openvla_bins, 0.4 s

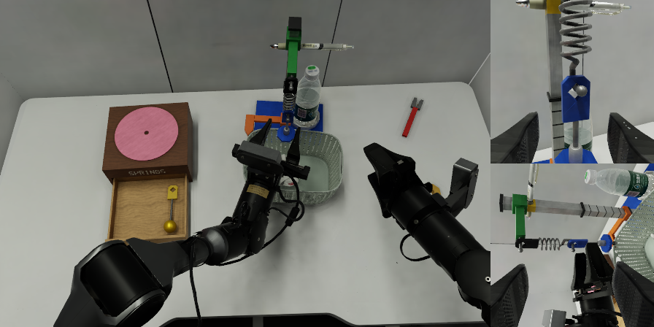R 202 3 646, -38 -62 68, 29 62 73, 59. L 71 -64 793, 35 -85 38, 94 30 -18, 47. Camera 880, -3 -48 -88

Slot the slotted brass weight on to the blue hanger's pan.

156 126 153 125 166 127 151 105 151 115 125 135 150 122
